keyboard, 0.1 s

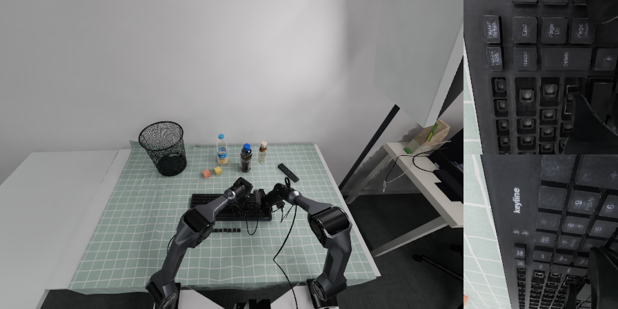R 122 879 431, -42 90 11, 9 17 -98, 0. L 46 882 421, 0 100 1, 0 1 -100, 25. Camera 918, 0 74 67, 100 0 0

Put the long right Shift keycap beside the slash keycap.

L> x25
